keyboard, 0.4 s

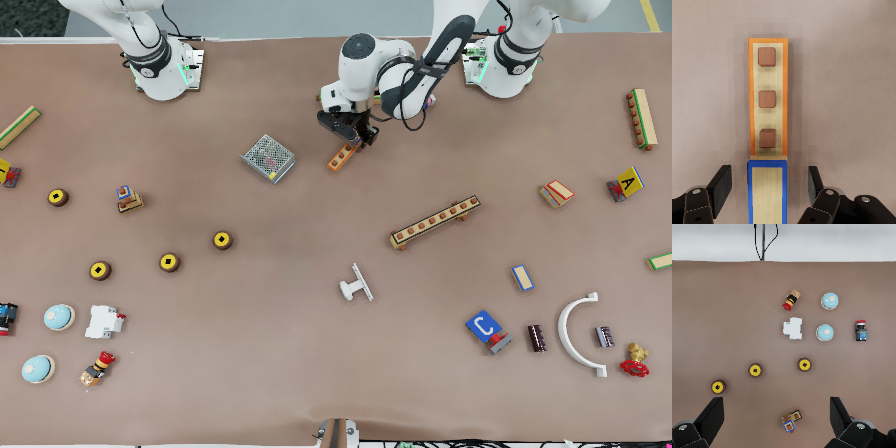R -559 494 257, -3 98 -22, -100 -4 -2, 88. L 36 1009 644, 0 100 0, -78 0 63, 66. Camera 1038, -2 94 35, 100 2 0

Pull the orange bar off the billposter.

L> f1 x43
